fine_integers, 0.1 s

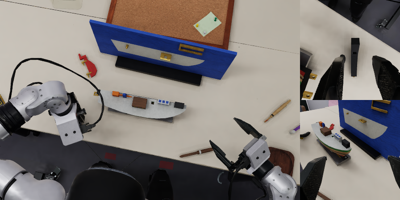R 245 -211 165, 61 77 -19, 79 -61 1, 80. L 209 181 84, -16 -9 -98, -52 86 0, 33. Camera 82 -54 940, 26 5 -96, 20 -98 0
24473,-21065,16461,-18536,-9205,-15472,8047,20892,18053,8425,7928,-28498,684,3335

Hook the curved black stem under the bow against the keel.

24105,-21271,15940,-18768,-8951,-15288,8170,20594,17884,8294,7845,-28365,778,3332
